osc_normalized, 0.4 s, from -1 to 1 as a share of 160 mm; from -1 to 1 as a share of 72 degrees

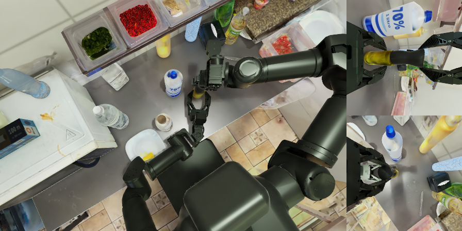R 404 -231 211, 15 -10 -98, -56 -83 -1, 52. L 412 -236 84, 80 -58 -17, -59 -81 0, 60. Camera 238 29 1006, 14 -8 -99, -51 -86 0

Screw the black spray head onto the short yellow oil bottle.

[-0.004, 0.000, 0.002, 0.001, 0.006, 0.003, -0.79, 0.006, 0.005, 0.002, 0.000, 0.000, 0.000, -0.69]
